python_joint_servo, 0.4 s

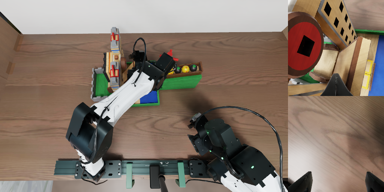R joints 33 34 34 -60 1 -1, 143 -160 145, 43 26 -87, 55 -84 2, 57. L joints -39 112 90 -57 -49 -45, 397 101 187, 57 51 -64, 34 -86 -38, 0. Camera 60 37 806, 34 2 -94, 0 -100 -2
right.servo_j([0.582, 0.596, 0.600, -1.049, 0.010, -0.020])
right.gripper.move(0.057)
left.servo_j([-0.684, 1.950, 1.574, -0.992, -0.861, -0.780])
left.gripper.move(0.000)

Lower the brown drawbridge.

left.servo_j([-0.724, 1.967, 1.541, -0.874, -0.830, -0.756])
